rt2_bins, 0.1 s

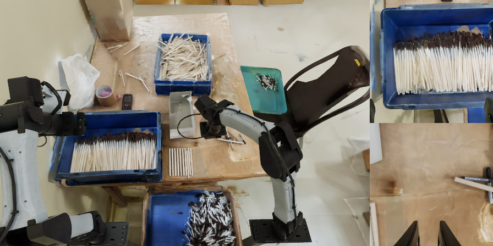R 377 -102 95, 18 -1 -98, 8 -100 2, 19. L 270 376 355, 48 0 -88, 2 -100 1, 98. Camera -112 26 950, 55 -2 -84, -2 -100 1

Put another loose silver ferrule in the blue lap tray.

0 136 108 127 128 134 136 197 128 128 128 128 128 128 0
